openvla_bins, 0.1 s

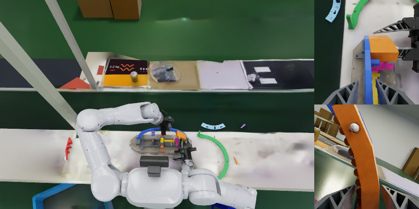R 179 223 1226, -1 -85 52, 89 -24 -38, 29. L 82 158 1177, 52 46 72, -2 85 -53, 20. Camera 1317, -2 -53 -85

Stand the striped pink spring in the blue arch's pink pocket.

128 130 127 128 128 128 87 128 128 128 128 128 128 68
